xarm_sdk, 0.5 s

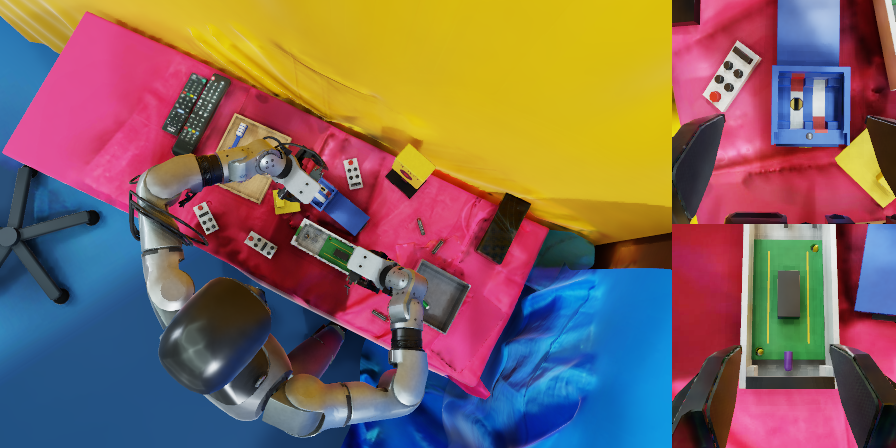R 262 -80 55, -11 58 -81, 99 17 -2, 48. L 336 111 87, 22 -49 -84, -96 4 -27, 81. Camera 184 -74 1131, 11 8 -99, 62 -78 0
right.set_servo_cartesian([261.9, -80.5, 54.7, -178.8, -36.0, 98.8])
right.set_gripper_position(502)
left.set_servo_cartesian([335.8, 111.3, 86.8, -161.9, -27.7, -100.8])
left.set_gripper_position(844)

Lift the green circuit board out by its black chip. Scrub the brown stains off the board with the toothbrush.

right.set_servo_cartesian([262.3, -69.0, 63.4, -179.4, -34.1, 99.3])
right.set_gripper_position(328)
left.set_servo_cartesian([335.2, 110.1, 113.7, -162.1, -28.2, -100.8])
left.set_gripper_position(849)
